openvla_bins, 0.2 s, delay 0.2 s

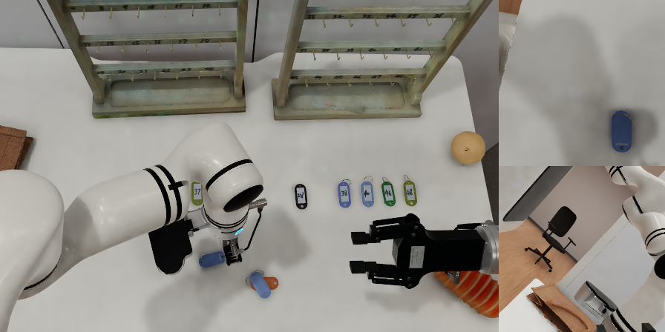R 133 102 564, -100 3 4, -5 -92 -40, 36. L -37 133 798, -3 40 91, -29 -88 38, 36. Camera 866, 4 -36 -93

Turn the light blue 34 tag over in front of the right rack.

128 128 128 128 128 128 147 115 136 134 128 128 128 148
